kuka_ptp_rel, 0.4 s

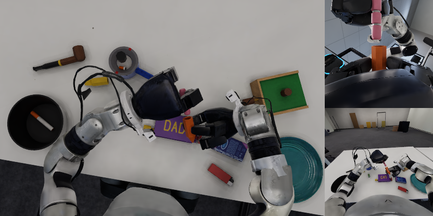R joints -59 -35 77 42 61 64 74, 261 -39 140, -37 77 53, 6 59 -81, 21, tips -19 67 118, -20 103 119, -53 46 56. L joints -27 27 -25 -8 53 -18 -9, 333 -3 177, 43 -38 -82, 18 -86 49, 13, tips 6 74 121, 12 103 120, 51 52 62. Camera 234 20 751, 10 2 -99, 22 -98 0

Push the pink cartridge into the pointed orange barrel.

R: GRIP(0.0)
L: PTP_REL {A1 2.86, A2 -1.03, A3 -0.80, A4 -4.19, A5 2.06, A6 1.97, A7 -1.09}
L: GRIP(0.0)
